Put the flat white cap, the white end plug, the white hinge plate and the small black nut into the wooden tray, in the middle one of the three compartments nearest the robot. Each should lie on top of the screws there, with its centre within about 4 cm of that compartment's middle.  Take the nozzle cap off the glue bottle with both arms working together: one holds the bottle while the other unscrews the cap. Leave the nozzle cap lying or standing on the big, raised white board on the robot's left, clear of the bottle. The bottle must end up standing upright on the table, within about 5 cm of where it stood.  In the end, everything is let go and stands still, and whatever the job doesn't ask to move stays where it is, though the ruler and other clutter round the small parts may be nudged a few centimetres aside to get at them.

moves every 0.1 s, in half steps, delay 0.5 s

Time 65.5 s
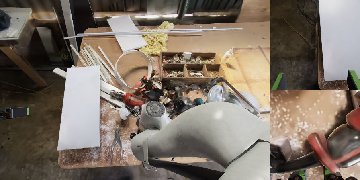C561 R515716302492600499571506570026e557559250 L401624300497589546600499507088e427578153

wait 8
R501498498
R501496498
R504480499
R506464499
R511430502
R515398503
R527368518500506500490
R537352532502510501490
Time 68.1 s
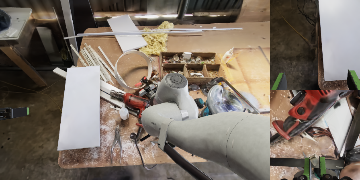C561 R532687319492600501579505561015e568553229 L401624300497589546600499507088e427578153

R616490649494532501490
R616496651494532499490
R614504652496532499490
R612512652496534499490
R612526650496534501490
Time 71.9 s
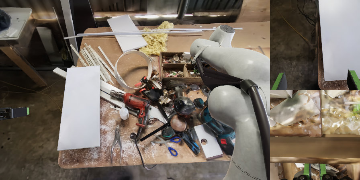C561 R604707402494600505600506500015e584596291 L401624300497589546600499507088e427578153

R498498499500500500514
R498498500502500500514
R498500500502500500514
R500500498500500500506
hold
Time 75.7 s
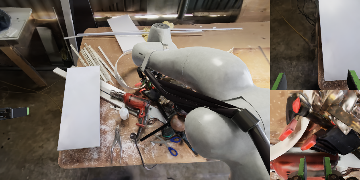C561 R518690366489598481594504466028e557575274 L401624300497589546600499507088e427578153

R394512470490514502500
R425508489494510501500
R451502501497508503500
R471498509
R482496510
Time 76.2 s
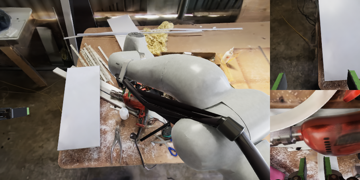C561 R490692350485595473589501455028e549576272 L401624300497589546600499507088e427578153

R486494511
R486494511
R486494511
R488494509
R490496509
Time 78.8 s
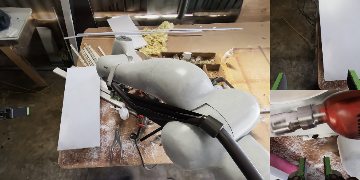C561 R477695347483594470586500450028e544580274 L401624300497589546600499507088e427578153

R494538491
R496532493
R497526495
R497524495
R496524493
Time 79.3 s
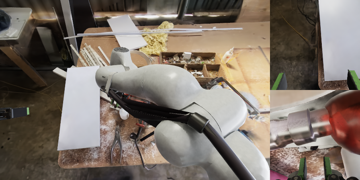C561 R475707343484594470587498450028e541584276 L401624300497589546600499507088e427578153

R496526493
R496522493
R496520493
R496520493
R496520491
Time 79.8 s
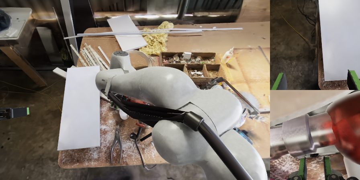C561 R474711342484594470586498450028e540586277 L401624300497589546600499507088e427578153

R496520491
R496520491
R498520490
R498518490
R498516490
R498512492
R501508496
R501504498
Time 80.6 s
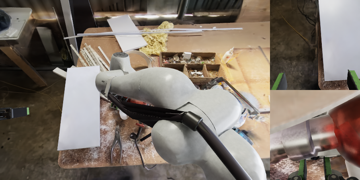C561 R474713342484594471586499450028e539586277 L401624300497589546600499507088e427578153

hold
hold
hold
hold
hold
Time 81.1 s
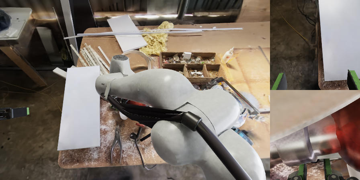C561 R474715341484594471586499449028e539586277 L401624300497589546600499507088e427578153

hold
hold
hold
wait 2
R500498502500498500472
R500498502500498500472
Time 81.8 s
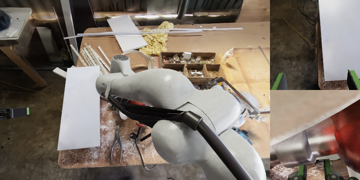C561 R474715341484594471586499449028e539586277 L401624300497589546600499507088e427578153

R500498502500498500473
R500500500500498500487
R500500500500498500487
R500500500500498500487
hold
hold
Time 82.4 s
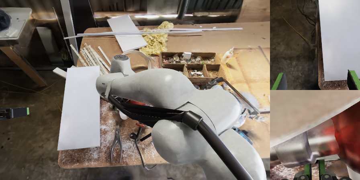C561 R474715341483594471586500449013e539586277 L401624300497589546600499507088e427578153

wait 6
R500496502
R500494502
R501478506
R504460509
R510428516
R518400524
R541382533504498499490
R563376540506494499490
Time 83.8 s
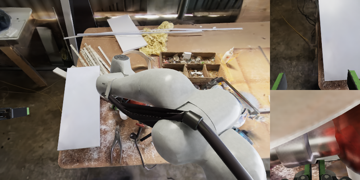C561 R474715341483594471587500450013e540586277 L401624300497589546600499507088e427578153

R605392553509488496490
R634412563511484495490
R660434569511480495490
R673450572513478493490
R680460572513478493490
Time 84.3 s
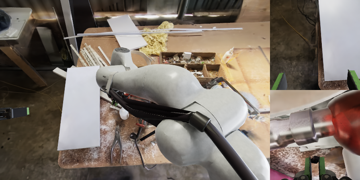C561 R476703345482594470588501452013e543583276 L401624300497589546600499507088e427578153

R677462571513476493490
R675464569513476495490
R671464572513476495490
R672466574513476493490
R672468576513476493490
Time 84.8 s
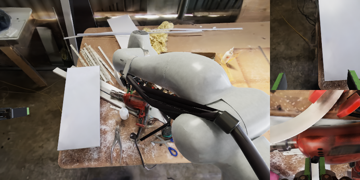C561 R500693357486595473593503463013e551578275 L401624300497589546600499507088e427578153

R671474579513474493490
R670480583513474493490
R671490587513476493490
R671498589511476493490
R672504591511476493490
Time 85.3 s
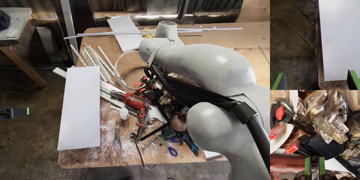C561 R533690370491597478598504479013e561577277 L401624300497589546600499507088e427578153

R672506591511476493490
R659512588510476491490
R648516584510478491490
R615530569508484492490
R588540559506488492490
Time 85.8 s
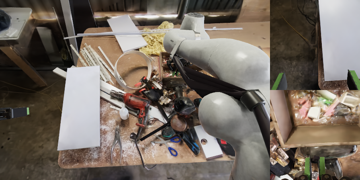C561 R565689383495599484600504496013e570581282 L401624300497589546600499507088e427578153

R555550542504492493490
R533552533504496493490
R517544527506498492490
R510534524506498492490
R509518520506500492490
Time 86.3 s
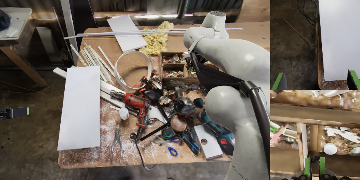C561 R593694395497599489599504510013e579592289 L401624300497589546600499507088e427578153

R509504520506500492490
R509494520506500492490
R509488520506500492490
R509486519504500493490
R509484519504500493490
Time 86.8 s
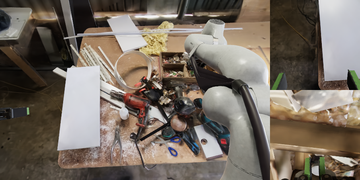C561 R597707397498599489599504513013e581600293 L401624300497589546600499507088e427578153

R509486519504500493490
R508486517504500493490
R506488515505500495490
R502492510503502495490
R501496506
hold
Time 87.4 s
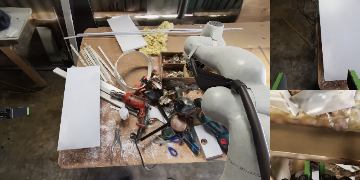C561 R598708398498599489599503513013e581601294 L401624300497589546600499507088e427578153

hold
hold
hold
hold
hold
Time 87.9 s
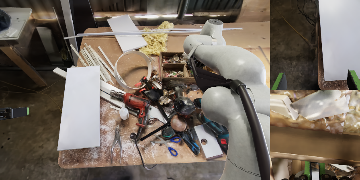C561 R598707400500600491599501514013e581601294 L401624300497589546600499507088e427578153

hold
hold
R500500500500500500514 L500500500500500500460
R500500500500500500512 L500500500500500500460
R500500500500500500512 L500500500500500500460
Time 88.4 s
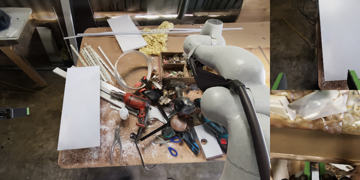C561 R598707400501600491599500513013e581601294 L401624300497589546600499507088e427578153

R500500500500500500505 L500500500500500500464
L500500500500500500479
L500500500500500500489
hold
hold
hold
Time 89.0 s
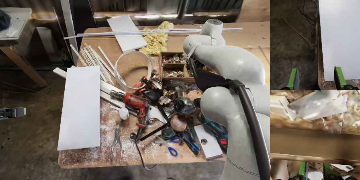C561 R598707400501600491599500513025e581601294 L401624300497589546600499507045e427578153

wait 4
R500496500
R500492500
R500470498
R498450499
R487420487499492496500 L504502501
R477396471494486493500 L507502503498502500500
R449382442490472486500 L525510509496508501500
R426382415487458479500 L543518515493512504500
R400398382485440471500 L572530526489522505500
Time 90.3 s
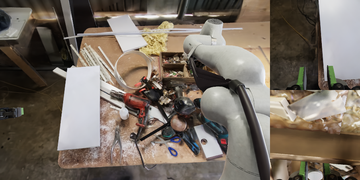C561 R599706401501600492599500513025e580601294 L401624300497589546600499507034e427578153

R382412358482426467500 L595542535483528506500
R373430337483418465500 L613550543481532505500
R375440328485412464500 L623552549479534505500
R378454325488408466500 L624550555479536505500
R380462323488406466500 L625550559479536505500
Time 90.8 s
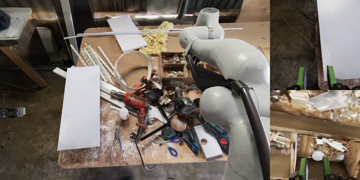C561 R592689399512599492596490525025e575592289 L403625301497589545600501504034e426577154

R380472325488402468500 L625550561478536503500
R379478327488400468500 L626550563478536503500
R382486333490398467500 L626550563478538503500
R383490337490396467500 L626550563479538505500
R387498344492394467500 L625552561479538505500
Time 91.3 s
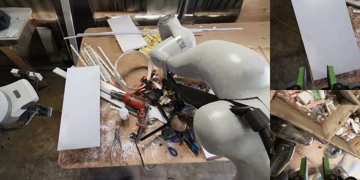C561 R564677376544590500562470572025e561571269 L425634306500594533598506482034e420568165

R390502349494394465500 L627552560479538505500
R396510358494394465500 L627554560478538503500
R400514365495394462500 L629554558478538503500
R403520379495394462500 L626556556478536503500
R408526388497396462500 L624556553476536504500
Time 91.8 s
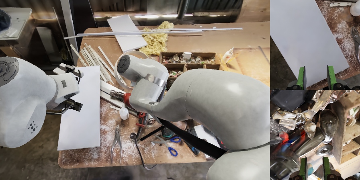C561 R539675353555580526507464593025e557560251 L445642313502598522592507463034e418558183

R410532400497396460500 L612560547478530503500
R415536409499396459500 L603564543481526505500
R420540422500400459500 L583570536486520503500
R426544431500404459500 L569574529491514504500
R440544446501420463500 L549566523495510503500
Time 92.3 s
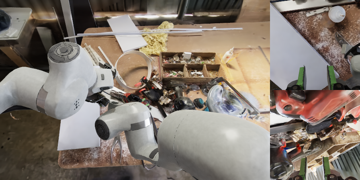C561 R512681329538567563435471570025e556556237 L469652322501600509580505441034e424552210

R453544458500432465500 L536556522499506502500
R471532472500454473500 L523538519
R485522481499470480500 L514524515
R497510486499482486500 L509514512
R500502490500488490500 L507506511505500503500
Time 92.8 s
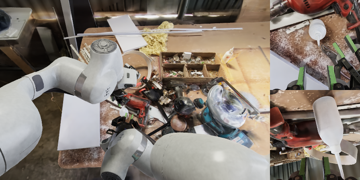C561 R493688316506561579402488516025e553556235 L485665327500600499573499432034e430554228

R503498493500492492500 L505506511505500503500
R504498493501494494500 L505506511505500503500
R504498493501494494500 L504506509
R504498493501494494500 L504506509
R505498495501496494500 L504506507
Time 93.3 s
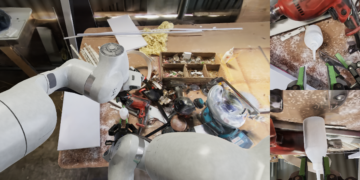C561 R489693313496560580400497498025e551557238 L488669328501600497572498431034e432555234

R507498496 L503506505
R510498498 L501504504
R510498500
R510498500
R506496501
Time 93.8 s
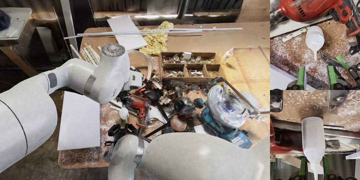C561 R488693313496560580400498496025e551557238 L488669328500600499572499430034e432555234

R504494501
R502494501
R502494501
R501496504500500500540
R501498506500500500540
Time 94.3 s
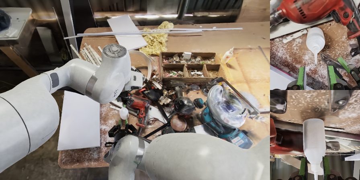C561 R489694312496561579400500495025e551557238 L488670329499600500572500431034e432556235

R500506518500502500540
R499516529500502500528
R496528542500502500516
R491538556
R489554564
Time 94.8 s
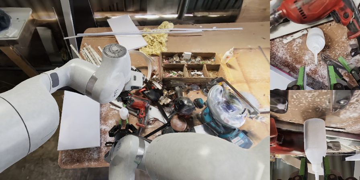C561 R490693312496561579400500495032e551557238 L488670329499600500572500431034e432556235

R486566569
R483572568
R483572566
R482566556497502505500
R484558547499502506500
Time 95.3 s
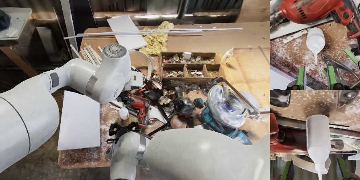C561 R491693317497560580400501495066e551558240 L488670329499600500572500431034e432556235

R486546534499502506500
R488536526499502506500
R488528517
R491524514
R493524512
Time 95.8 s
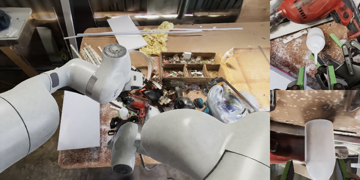C561 R491701326497560580400502495066e546562249 L488670329499600500572500431034e432556235

R493524512
R493524512
R494524510
R493520506
R494512501
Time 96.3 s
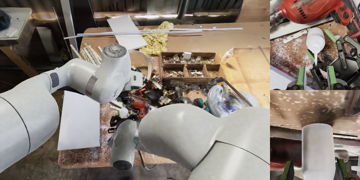C561 R490703329497560580400502495066e545564252 L488670329499600500572500431034e432556235

R494502499
R496494499
R500490498
R501492498
R503492497
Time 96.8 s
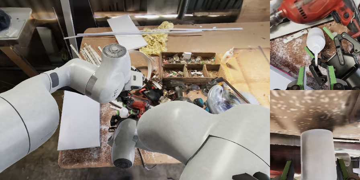C561 R490706330496561579400500496066e544566255 L488670329499600500572500431034e432556235

R503492497
R506492499
R506492499
R505492497
R503494497
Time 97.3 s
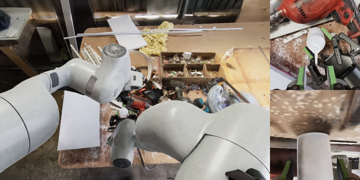C561 R488707331496561579400499496066e543567255 L488670329499600500572500431034e432556235

R503494495
R505496495
R505498495
R503500495
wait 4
R498502500500502500460 L502506500
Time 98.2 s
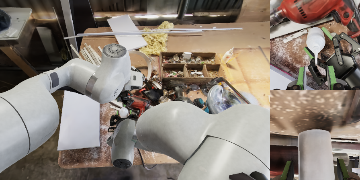C561 R489706330496560580400500495066e543566255 L488670329499600500572500431034e432556235

R498502500500502500460 L502510500
R498502500500502500460 L504532499
R499502502500502500460 L504552501
R500502502500502500460 L507574503
R500502502500502500460 L512594507
L513602511
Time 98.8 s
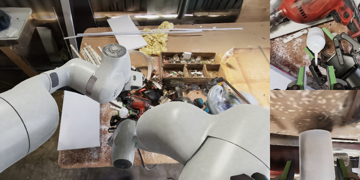C561 R489706330496560580400500495050e543566254 L488670329499600499572500431034e432556235

L515602513
L515588513
L513572513
L513552513
L511536512
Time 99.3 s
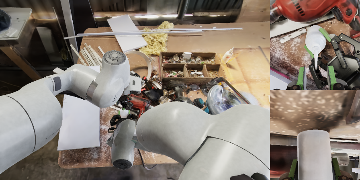C561 R489706330496560580400500496049e543566254 L487679327499600499571500430034e433557238

L511524512
L511518512
L511516512
L509516512
L509516512
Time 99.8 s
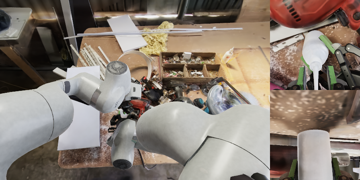C561 R489706330497560580400499496049e543566254 L488690327499600498571500430034e435559244

L508516508
L508514506
L507508503
L505502503
L505496503
L503494503
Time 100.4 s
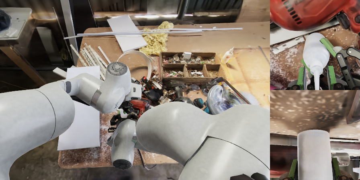C561 R489706330497560580400500496049e543566254 L488691328499600499572500430034e435560245

L500494502
hold
hold
hold
hold
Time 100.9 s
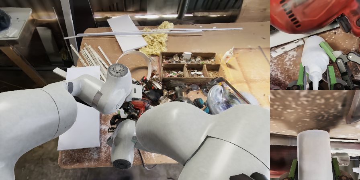C561 R489706330497560580400499496049e543566254 L489693329500600500572500431034e436561246

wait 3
L500500498500500500466
L500498498500500500466
L500498498500500500468
L503500495500500500481
L503500495500500500481
L503500495500500500481
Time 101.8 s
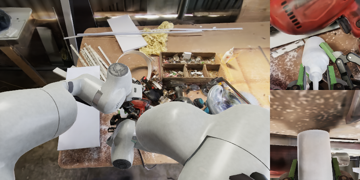C561 R489706330497560580400499496049e543566255 L489693329500600500572500431033e436561246

L503500495
L503500495
L503500495
L503500495
L503500497
L503500497
L503498497500494500490
L503498497500486500490
L503498497500458500490
L503498497500434500490
L503498497500410500490
L503498497500396498490
L503496497500388498490
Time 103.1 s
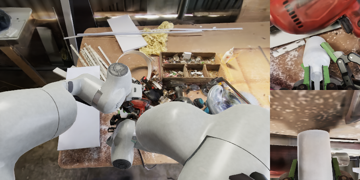C561 R489706330497560580400499496049e543566255 L489693329499600500573501432019e436561246

L503496497499384496490
L503496497499382496490
L505496497499382494490
L505494497499380494490
L505494497499380494490
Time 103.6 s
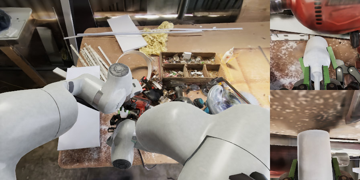C561 R489706330497560580400500496049e543566255 L488693329498600500597502474019e437561246

L505494497501380494490
L505494497501380494490
L505492497501388494490
L505492497500394492490
L505492497498422492490
